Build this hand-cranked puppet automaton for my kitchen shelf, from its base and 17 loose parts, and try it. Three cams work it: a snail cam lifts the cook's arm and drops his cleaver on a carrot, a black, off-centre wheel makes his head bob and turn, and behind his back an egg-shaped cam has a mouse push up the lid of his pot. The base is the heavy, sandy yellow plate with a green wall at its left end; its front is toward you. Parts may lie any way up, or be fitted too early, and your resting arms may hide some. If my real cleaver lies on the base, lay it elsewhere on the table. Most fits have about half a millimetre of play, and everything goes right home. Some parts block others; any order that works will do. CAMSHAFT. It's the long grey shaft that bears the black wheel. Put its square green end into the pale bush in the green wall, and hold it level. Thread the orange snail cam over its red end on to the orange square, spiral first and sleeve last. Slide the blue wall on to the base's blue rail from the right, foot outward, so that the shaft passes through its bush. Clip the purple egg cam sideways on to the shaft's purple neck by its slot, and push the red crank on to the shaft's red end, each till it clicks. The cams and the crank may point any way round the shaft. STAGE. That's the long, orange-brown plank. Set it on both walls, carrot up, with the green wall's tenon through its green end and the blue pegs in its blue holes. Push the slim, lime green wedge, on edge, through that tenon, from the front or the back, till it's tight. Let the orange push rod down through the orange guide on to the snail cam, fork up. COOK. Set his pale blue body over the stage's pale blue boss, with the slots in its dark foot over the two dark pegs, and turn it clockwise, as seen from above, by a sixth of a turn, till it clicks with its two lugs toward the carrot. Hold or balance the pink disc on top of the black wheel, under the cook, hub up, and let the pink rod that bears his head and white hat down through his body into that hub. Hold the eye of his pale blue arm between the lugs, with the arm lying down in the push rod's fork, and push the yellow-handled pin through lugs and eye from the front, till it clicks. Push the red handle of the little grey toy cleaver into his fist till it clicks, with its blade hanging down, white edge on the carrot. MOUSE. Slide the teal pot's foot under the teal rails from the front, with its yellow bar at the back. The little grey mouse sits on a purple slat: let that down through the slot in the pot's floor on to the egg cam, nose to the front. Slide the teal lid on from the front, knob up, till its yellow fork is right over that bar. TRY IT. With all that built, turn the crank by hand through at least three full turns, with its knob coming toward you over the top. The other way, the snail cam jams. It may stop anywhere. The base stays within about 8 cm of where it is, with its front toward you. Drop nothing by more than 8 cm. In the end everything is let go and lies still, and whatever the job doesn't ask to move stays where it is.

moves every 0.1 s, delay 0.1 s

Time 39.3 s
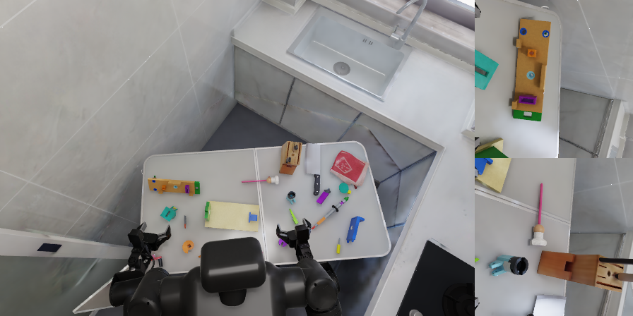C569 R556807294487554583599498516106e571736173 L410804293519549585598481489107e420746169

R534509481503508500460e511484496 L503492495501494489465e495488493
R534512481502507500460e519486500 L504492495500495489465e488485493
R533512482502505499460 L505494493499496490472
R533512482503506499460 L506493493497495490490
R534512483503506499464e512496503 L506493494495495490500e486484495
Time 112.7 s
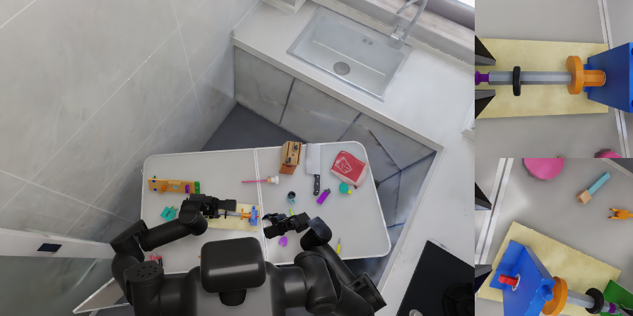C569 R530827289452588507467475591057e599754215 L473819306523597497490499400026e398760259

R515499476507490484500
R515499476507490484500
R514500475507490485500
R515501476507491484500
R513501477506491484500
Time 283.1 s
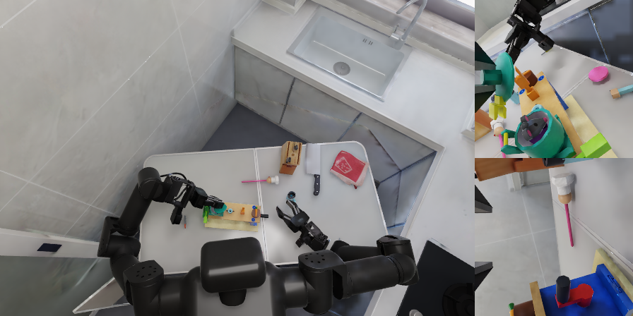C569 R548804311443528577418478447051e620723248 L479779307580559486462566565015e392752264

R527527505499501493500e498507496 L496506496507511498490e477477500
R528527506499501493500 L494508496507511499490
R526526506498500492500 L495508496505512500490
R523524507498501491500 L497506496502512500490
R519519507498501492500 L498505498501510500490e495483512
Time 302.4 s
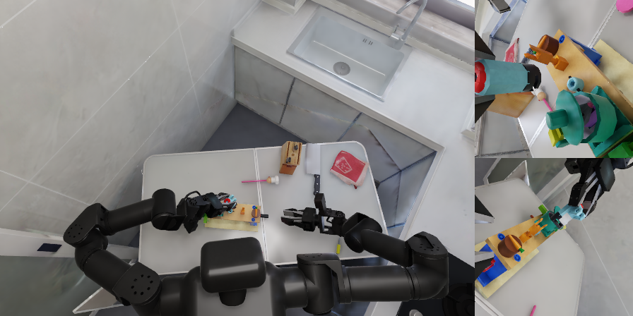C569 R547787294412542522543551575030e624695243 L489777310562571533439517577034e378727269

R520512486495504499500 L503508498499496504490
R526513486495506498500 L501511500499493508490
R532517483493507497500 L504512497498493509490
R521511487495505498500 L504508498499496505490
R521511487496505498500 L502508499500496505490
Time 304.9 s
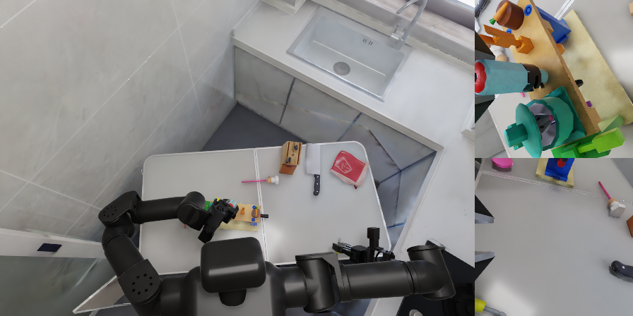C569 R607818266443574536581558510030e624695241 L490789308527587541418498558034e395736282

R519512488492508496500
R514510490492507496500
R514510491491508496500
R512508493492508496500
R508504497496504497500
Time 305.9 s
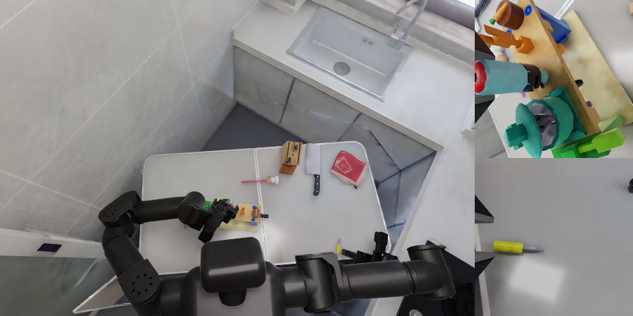C569 R619827259461588527586546477030e624694242 L490789308527587541418498558034e395736282

R502503500495505497500e499497506
R502506497491508495500
R501505498492508496500
R499501501497504499500
hold
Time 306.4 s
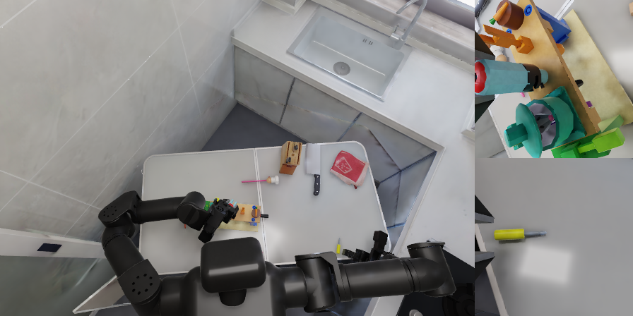C569 R620829259469592522585537463030e623693243 L490789308527587541418498558034e395736282

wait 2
L500500499
L501501498501500499490
L501503498
L500505497
L500506499
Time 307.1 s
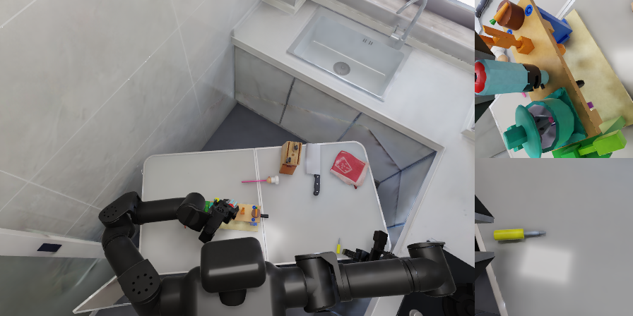C569 R620829259469592522585537463030e623693243 L490789308528586542418498558034e395737281

L500506499
L499506499
L499507499
L498509498
L498510498
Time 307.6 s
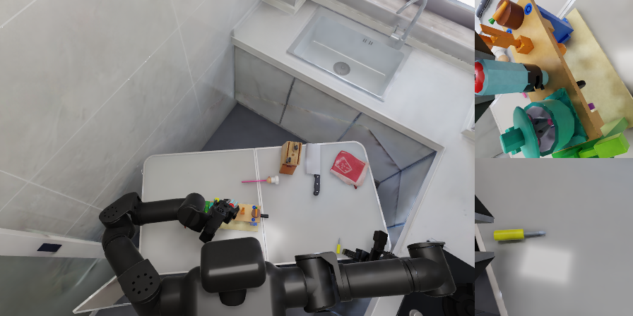C569 R620829259469592522585538463030e623693243 L490792308528586542418498558034e395738281

L499507499
L499507499
L499507499
L499507499
L499506499
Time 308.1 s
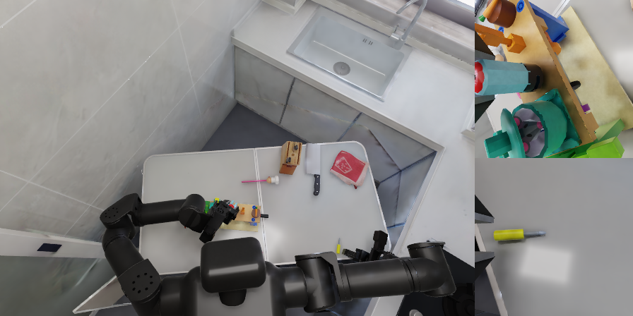C569 R620829259469592522585538463030e623693243 L490794308528586542418498558034e395739280

L499505499
L500500500
hold
hold
hold
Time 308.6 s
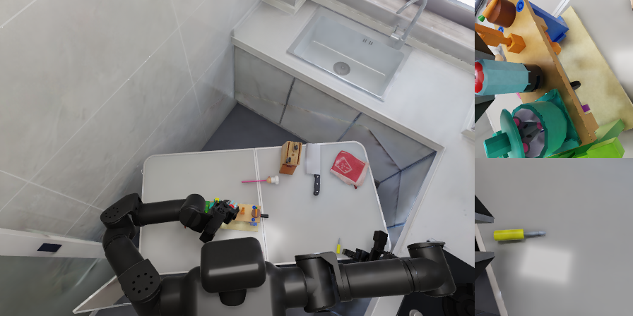C569 R620829259469592522585538463030e623693243 L490794308528586542418498558034e395738280

hold
L501501499500508500490
L502501498500515500490
L502501498500518500490
L502500499500518500490
L502500499500518500490
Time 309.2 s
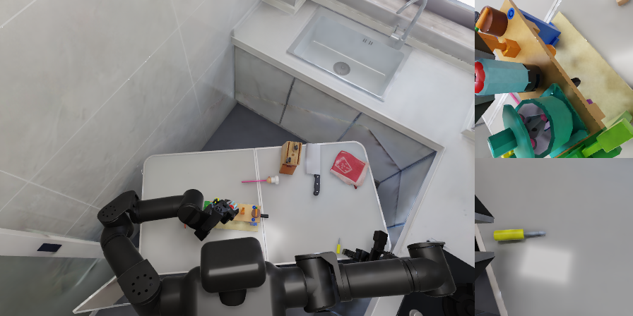C569 R620829259469592522585538463030e623693243 L491794307537587534435499576035e394735282

L503500499500517499490
L503499498500517499490
L502499498500518500490
L502500498500518500490
L503500498500518500490
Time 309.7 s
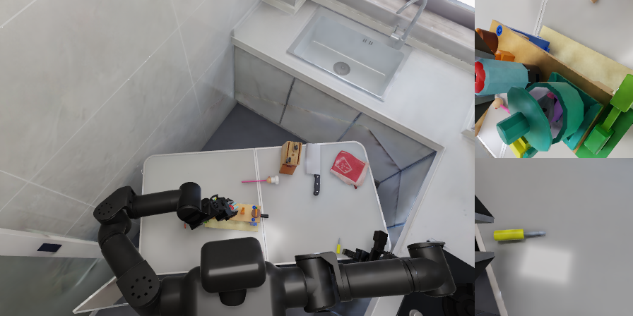C569 R620829259469592522585538463030e623693243 L492794306546587519462499593035e394729284

L503499497500518500490
L502499497500518500490e501494503
L502500497500515500490e500495502
L502500497500512499490
L502500497500510499490
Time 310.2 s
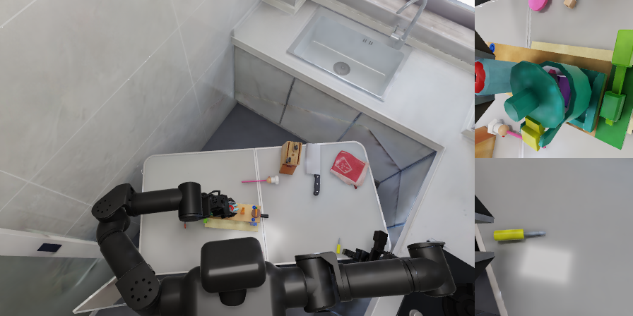C569 R620829259469592522585538463030e623693243 L492794305549587505490500599035e394726286

L502500498500508500490
L502500498500508500490
L502500498500508499490
L502500498500507499490
L502500497500507500490
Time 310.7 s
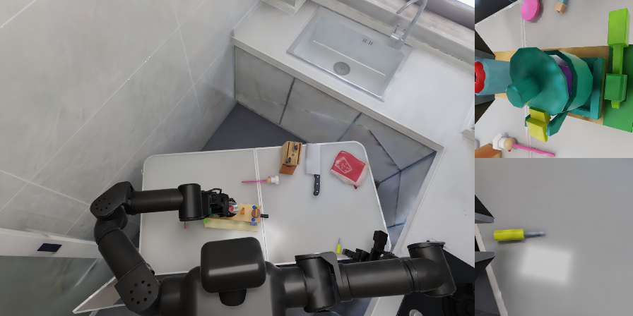C569 R620829259469592522585538463030e623693243 L492794304550587498503501600035e393722287

L502500497500508500490
L502500497500508499490
L502500497500508499490
L502500497500508499490
L502500498500505500490
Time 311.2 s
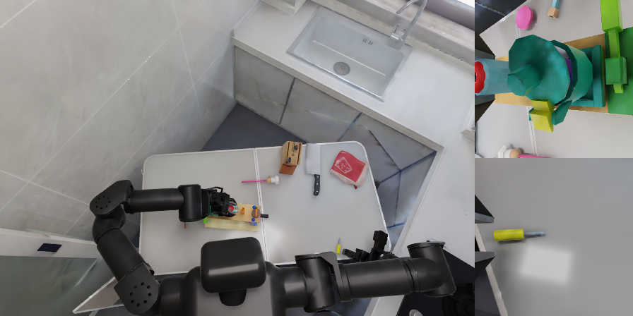C569 R620829259469592522585538463030e623693243 L492794304549587491516501599035e393720288

L502500498
L502500498
L502500498
L502500498
L502500498
L502499498
L502500498
R493512504499498493500 L502500499500500499514
R486523507498496486500 L501500499500500499509
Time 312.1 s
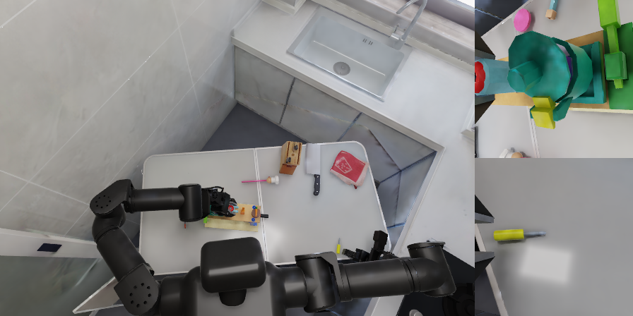C569 R621830259474594521587532463030e623694243 L492794304549587491517501598036e394719288

R481525509500496489500 L501499499500501500506
R485522507500498493500 L499499499
R493517504500499496500 L497494500
R495512505 L494490501
R500507502501500500476 L488480503
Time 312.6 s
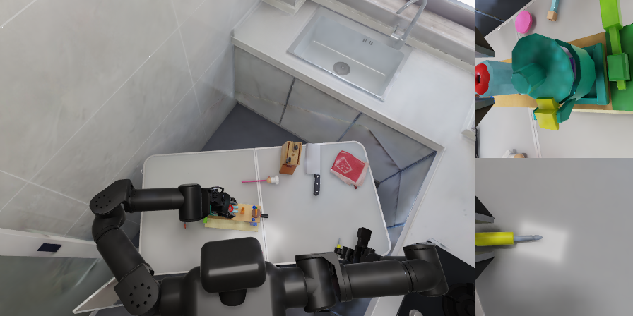C569 R615840262485597519592521467030e624700243 L491792303549587490518501598043e393717288

R500503501500500500476 L484472504
R500501500500500500484 L488473502500493502500
R500501499500500500493 L494477498499486505500
R500501499500500500493 L500483492498484506500
R500501499500500500493 L504487488498484505500
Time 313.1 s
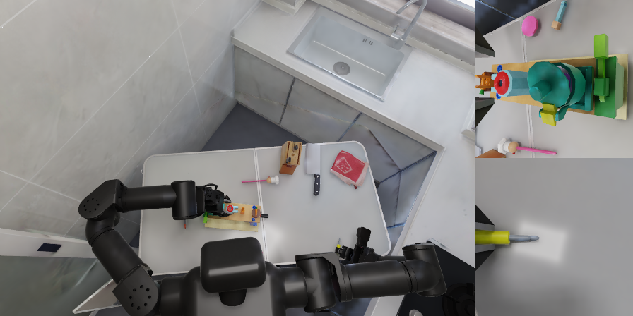C569 R615841262484597520592522467014e624701243 L486782302544590495501505600043e392714288

L505495484498484505491
L506500481497484506491
L507508476496484507494e515499510
L507515475497484507500e513498508
L504522474497485507500
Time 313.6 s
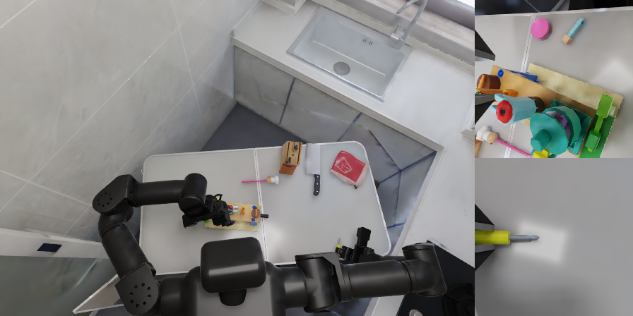C569 R615841262484597520592522467014e624701243 L490783292534594503470507595035e400718292

L505526472497486506500
L504520477497491504500
L504522478497492504500
L505526480498489505500
L504527475496490505500
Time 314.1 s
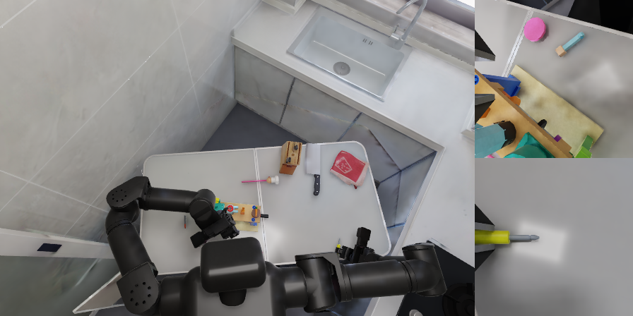C569 R615841262484597520592522467014e624702243 L493794282525597507450507586035e405725293

L504528476496490504500
L505531478497489504500
L505532478497489504500
L504532480497489505500e509534486
L504533481497488505500e509534484
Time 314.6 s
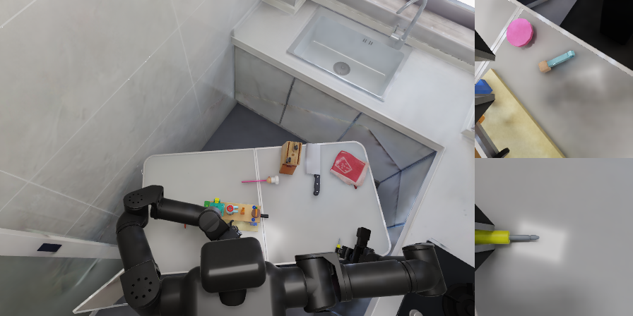C569 R615841262484597520592522467014e624702243 L495809273516598507434505575035e410737290

L504530482497489504500
L503527485497490504500
L502523489498490504500
L501519491498492503500
L501516492498494502500
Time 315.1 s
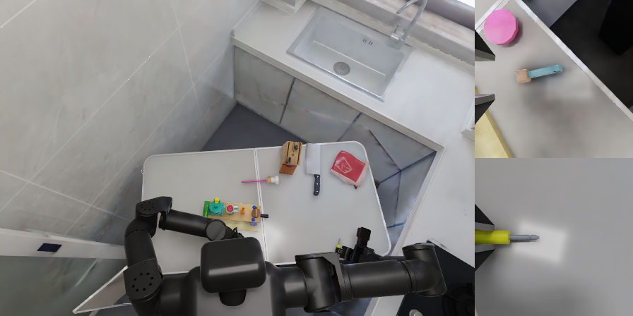C569 R615841262484597520592522467014e624702243 L497822267508600505421503561035e414749284

L501511496499495502500
L500509497499495502500
L500508497499495502500
L500508497499495502500
L501507497499495502500
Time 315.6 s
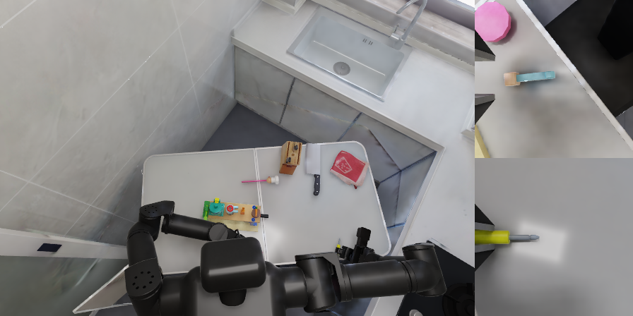C569 R615841262484597520592522467014e624702243 L497826266504600504416502554035e415752281

L500507498499495502500
L500507498499495502500
L500505498499496502500e501508493
L500502499e500506494
hold
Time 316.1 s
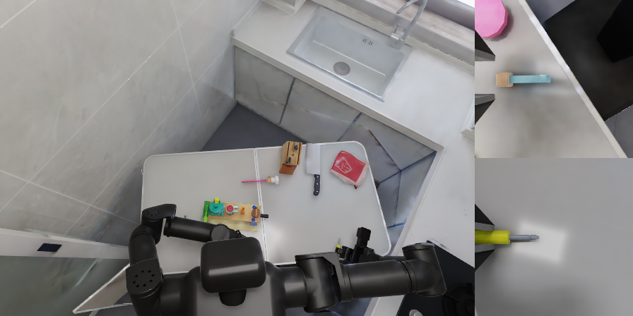C569 R615841262484597520592522467014e624702243 L497829265501600503412500548035e416755279

hold
hold
hold
L499511502500499500500
L498519503
L497520502499499500500
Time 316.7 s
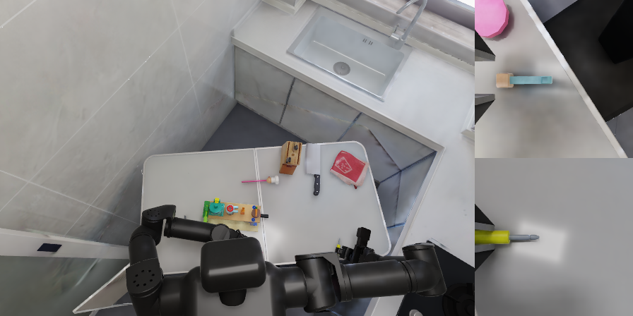C569 R615841262484597520592522467014e624702243 L497833266501600503411500547035e417756278

L498512500
L499510499
L500510499
L500510499500499500500
L500508499
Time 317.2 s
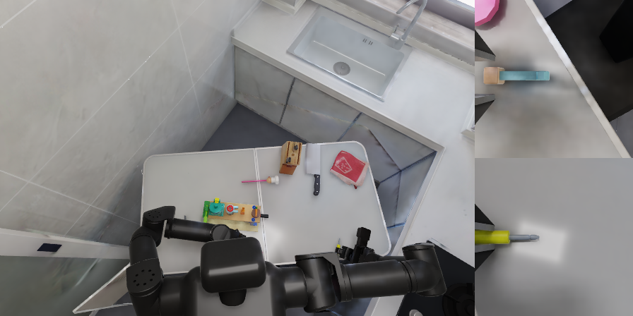C569 R615841262484597520592522467014e624702243 L496838267501600503411500546035e417757277

L500508498
L501505499
L501504499
L501505499
L501507499e501506494
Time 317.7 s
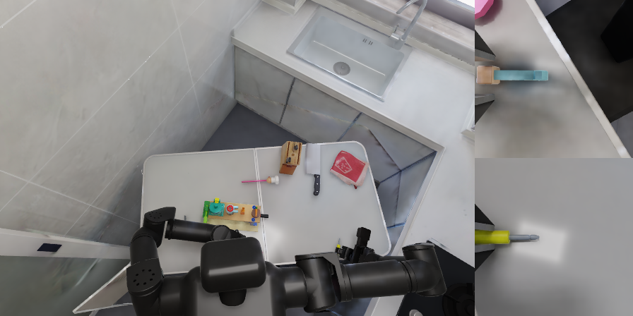C569 R615841262484597520592522467014e624702243 L496841266501600503411500545035e417758276

L501504499499500500473e501505494
L501501499499500500473
L500500500500500500482
L500500500500500500490
L500500500500500500490
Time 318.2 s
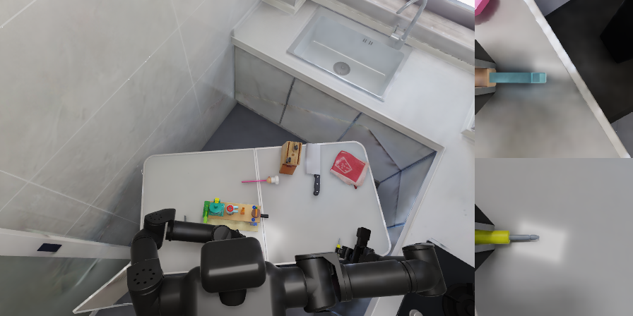C569 R615841262484597520592522467014e624701243 L496842266501600502411500545019e417759276

L500500500500500500490
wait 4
R492487502502500506490 L501485502502506497490
R483474504505500512490 L503470505504511493490
R474469506506501515490 L505460511505515491490
R464471507506501516490 L506457515505516490490
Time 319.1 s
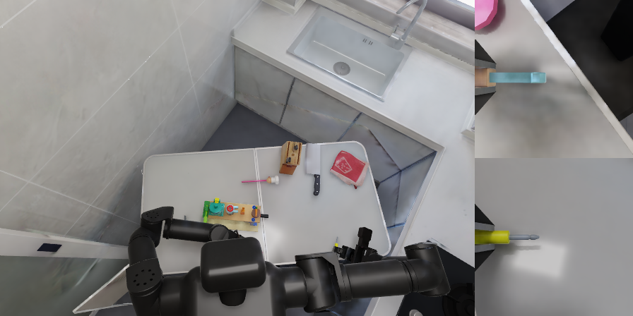C569 R608833263470592525587537468014e624697243 L497833267509599505418504557019e415755278

R462476508505501513490 L507460517505513491490
R467481509504501510490 L507465517505511493490
R468483509503500509490 L507467515504511494490
R481490506502500505490 L504479510502506496490e496491505
R480490506502500505490 L505478512502506496490e496492504
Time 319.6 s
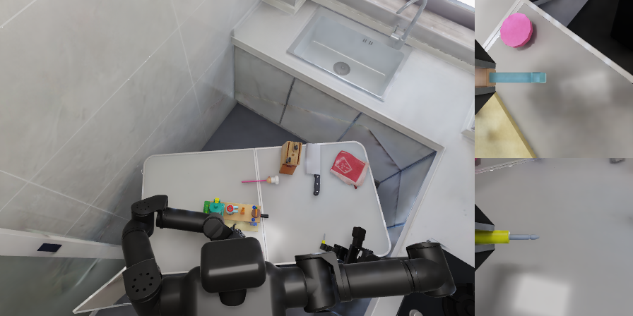C569 R591824266454583530579554470014e623692243 L500817274522597509431509572019e411745285

R473487508503500506490 L506473513503509494490
R467484509504500508490 L509466519504510493490
R480489507503500505490 L505479513503506496490
R480490506502499504490 L505479513503506496490
R473488507502499506490 L506474514503509495490
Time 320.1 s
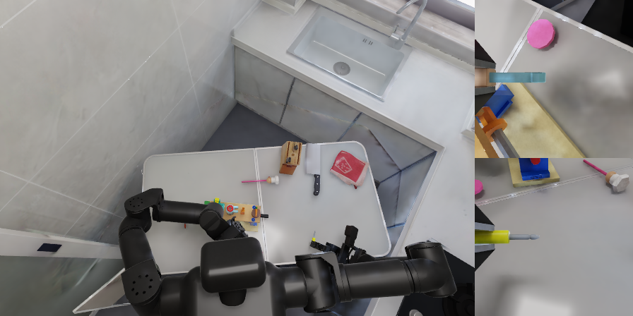C569 R579819269446577534573563473014e623692243 L503806279531595509443511581019e409739289

R466485509503499507490 L508467521504510493490
R479490507502500504490 L505479514503506496490
R478491507502500504490 L505481514503506496490
R472489509503499506490 L507478514503509495490
R465486510503499508490 L508472521504510493490
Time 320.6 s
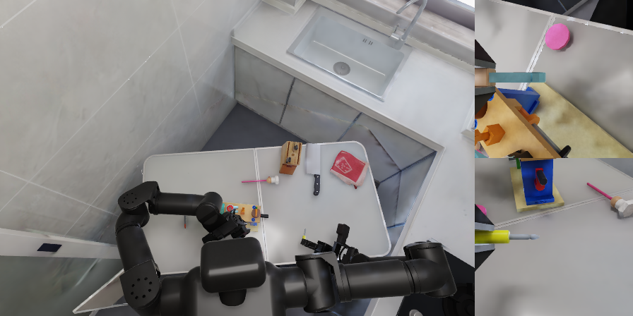C569 R565813271438570535567571476014e623692243 L506794287541591508457512590019e408732292

R479491507502500504490 L504482514503506496490
R478491507502499504490 L503485514503505496490
R471489508503499506490 L505483513503509495490
R464486509504499508490 L506479518504510494490
R478491506502499504490 L504486512503506496490e499498500
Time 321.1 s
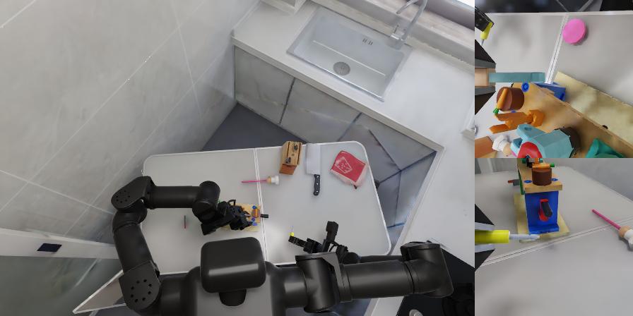C569 R551808274431562537559578480014e624696243 L509784294550586505473510596019e407726294

R479491507502499504490 L503490511503505496490e498502498
R472488509503499506490 L505490510502508495490
R464486509503498508490 L504487512503510494490
R478491507502499505490 L502491508503506496490
R478491506502499505490 L501495506503506496490
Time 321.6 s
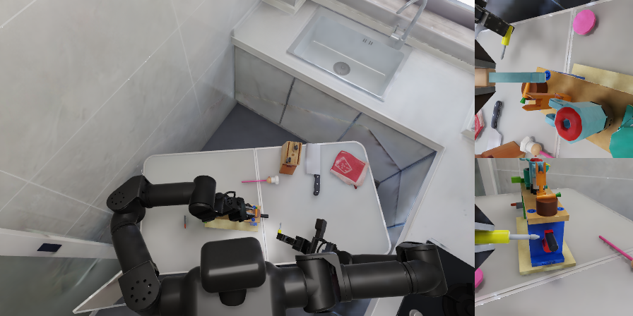C569 R539803277424554538552584484014e624701243 L510780299557582503485507599019e405725293

R471489507503498506490 L502497506503509495490
R464486509504498508490 L501496507503510494490
R478491507502499505490 L501497503502506496490
R478492506502498506490 L499501502502506497490
R474491507503498507490 L499503501502509495490
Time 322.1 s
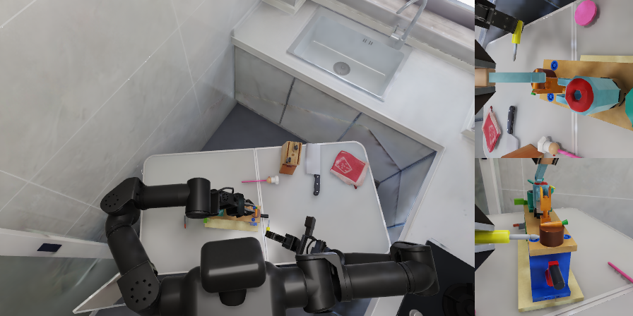C569 R526799279418544537543589488014e624709243 L511779302564577498500503600019e401724291

R472490508504498508490 L497504501502508496490
R477492506503498506490 L498504500502506497490
R482494505503498506490 L500502499501504498490
R485496504502498506490
R488497504502498505490
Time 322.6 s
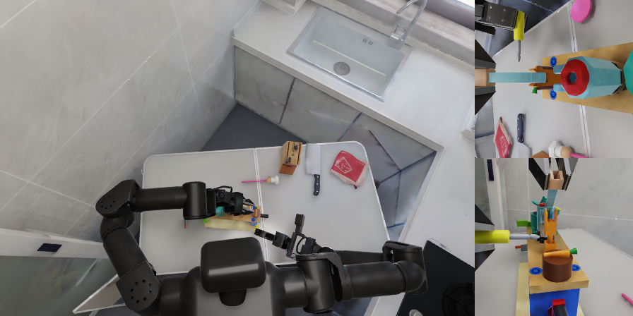C569 R515795280412532536532594493014e622717243 L510780302567574494509500600019e398724289

R491497504502498504490
R493498504502499503490
R493498503502499503490
R493498503502499503490
R494498503502499503490
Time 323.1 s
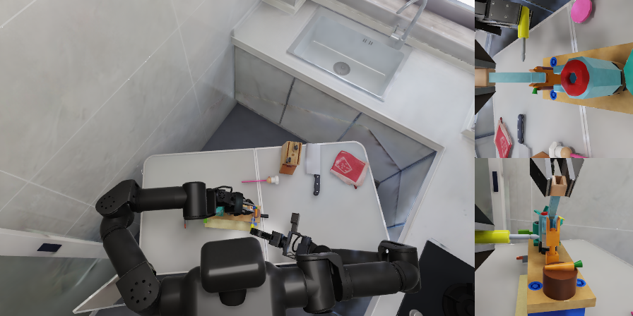C569 R510794281410526534526596496014e621722243 L510780302567574494509500600019e398724289

R494498503501499502490
R496499502e499505495
R499499502e499503495
hold
hold
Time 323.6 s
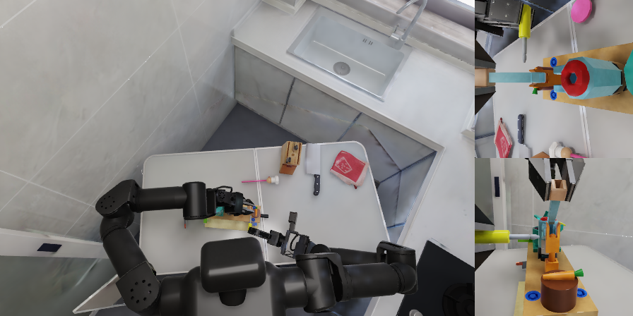C569 R509793282409524534524597497014e621724242 L510780302567574494509500600019e398724290

hold
hold
L499502502500499502490
L499504503500498504490
L499505503
L498505502
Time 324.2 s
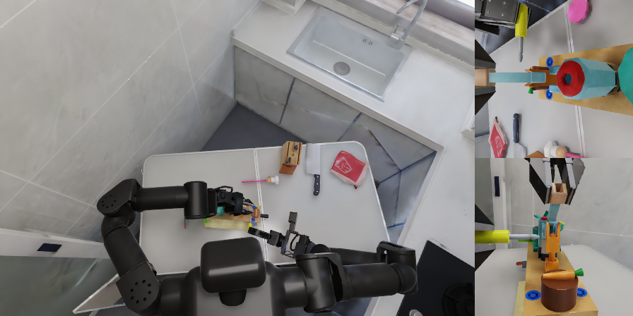C569 R509793282409524534524597497014e621724242 L510781303565576495508501600019e398724290

L496506501
L496507500
L496506500
L496506500
L497506500
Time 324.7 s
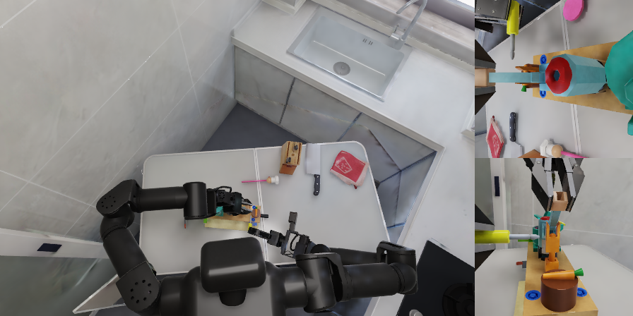C569 R509793282409524534524597497014e621724242 L508784303564576495507500600019e397724289

L497506499
L496506499
L496506500
L498503500
L499502500
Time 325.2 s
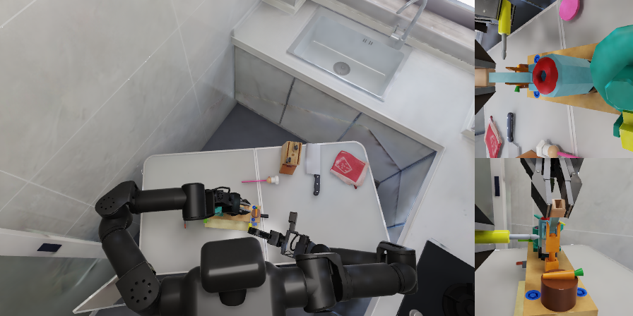C569 R509793282409524534524597497014e620725242 L507786303565576495507500600019e396725288

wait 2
R488501500501499503490 L499502499
R476502501501499505490 L499502498
R481500501501499505490 L499501499
R484499502501499504490
R483500503500499504490
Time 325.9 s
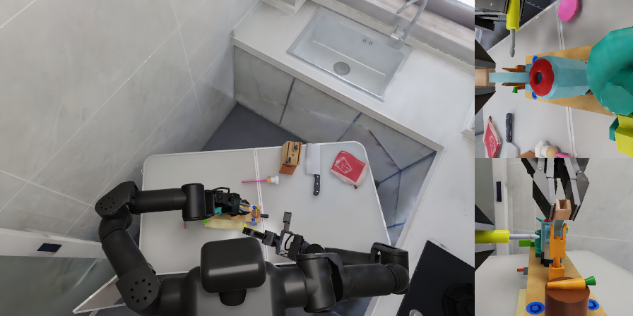C569 R502794282407519533519598499014e618732241 L507786303564576495507500600019e396725288

R481499502500499504490
R485500502501500503490
R490500501
R492500501500500502490
R493500503
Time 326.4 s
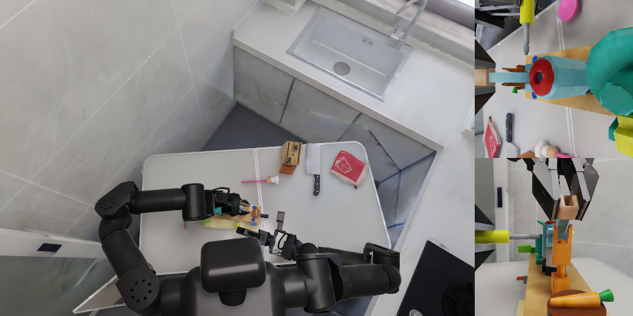C569 R496794283406514532515599499014e615738241 L507786303564576495507500600019e396725288

R492499502500499502490
R492499502
R492499503500500502490
R492499502500500503490
R494499501
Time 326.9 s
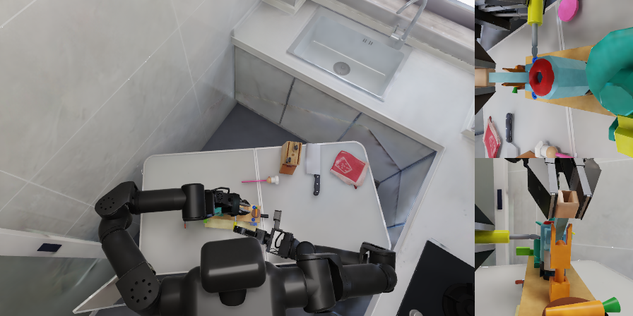C569 R493795284406512531513599500014e613741242 L507786303564576495507500600019e396725288

R497499500
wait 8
R501500501500501500490
R502501502500502501490
R502501506
R502501509
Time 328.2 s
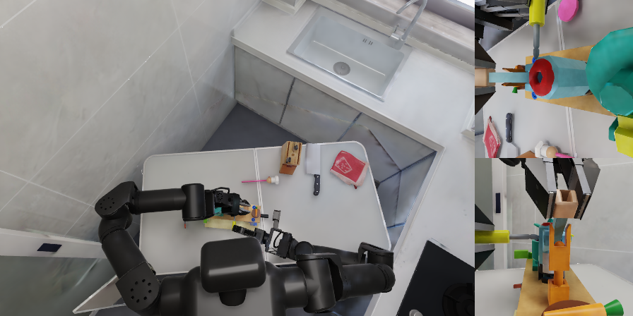C569 R492795285406510533510599499014e612742242 L507786303564576495507500600019e396725288

R501500507
R501499508
R501500509
R502500508
R502500510
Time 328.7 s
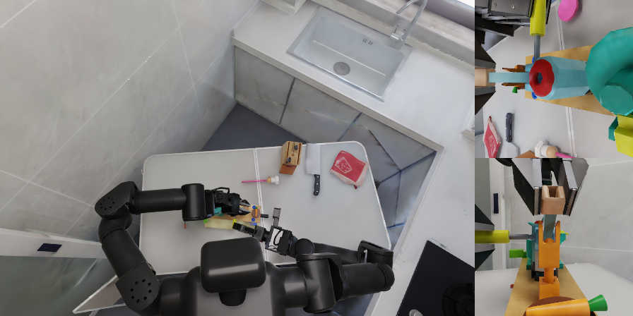C569 R493795288406510532510599499014e612742243 L507786303564576495507500600019e396725288

R502500510
R501499508
R501499508
R501500509
R502500510
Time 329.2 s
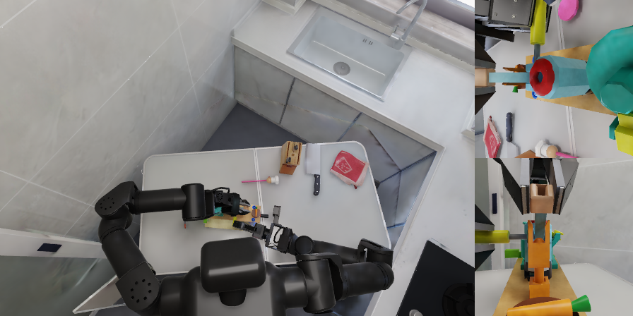C569 R492795289406510531510599498014e612743244 L507786303565576495507500600019e396725288

R503500512
R503500513
R504500515502502499490
R504500516502503499490
R505500517502503499490
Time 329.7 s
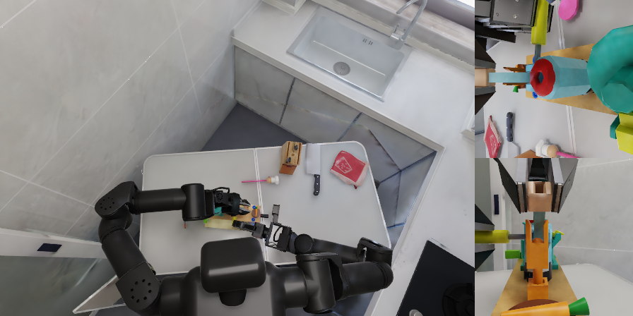C569 R492795289405509530509600498014e611743245 L507786303565576495507500600019e396725288

R505500519502503499490
R506500520502503498490
R507500521502503498490
R507500521502504498490 L500502498
R507501520503504498490 L500502497
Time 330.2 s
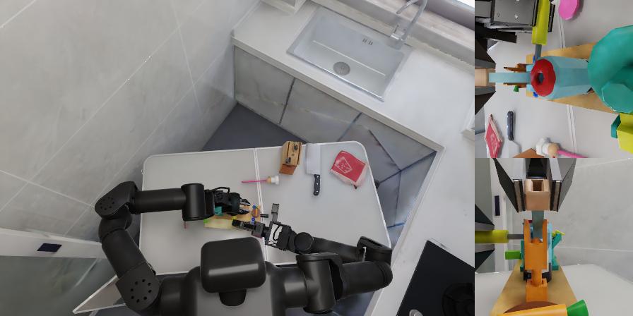C569 R491794290405509529509600497014e611743245 L507786304565576496507499600019e396725288

R507501520503504498490 L499502497
R507501519503504498490 L499502497
R500500500500500500490 L499502497
L499502496
R501500503 L499502497
R502500505
